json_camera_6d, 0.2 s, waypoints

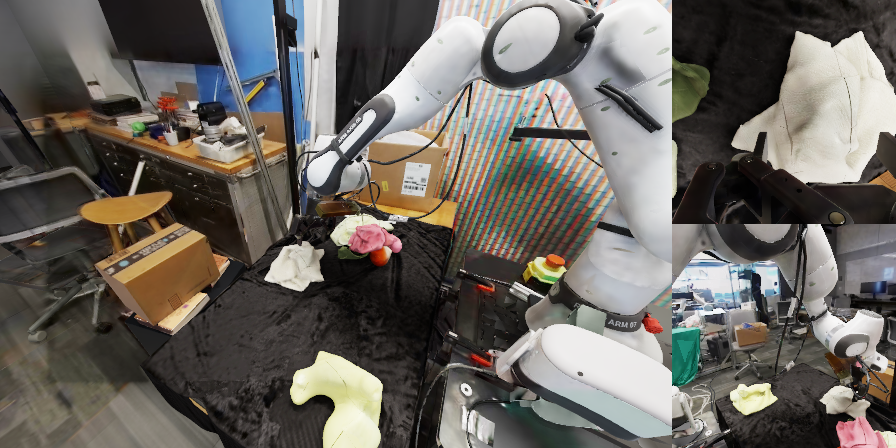R -81 64 810, -21 89 41, -78 10 -62, 88. Camera 616, 2 -82 -57
{"arm": {"position": [-0.081, 0.064, 0.810], "rotation": [0.586, 0.454, -0.671, -0.782, 0.099, -0.616], "gripper": 0.088}}

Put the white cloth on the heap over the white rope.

{"arm": {"position": [-0.095, 0.093, 0.830], "rotation": [0.582, 0.467, -0.665, -0.782, 0.097, -0.616], "gripper": 0.088}}
